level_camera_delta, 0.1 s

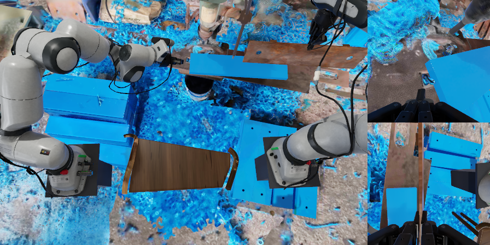R 521 905 595, -2 96 -28, -6 -28 -96, 6. L -15 1141 655, 65 71 29, 75 -50 -43, 0. Camera 1163, 0 96 28, 100 0 0

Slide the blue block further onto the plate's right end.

R500500500500500500494 L509514501500500498499
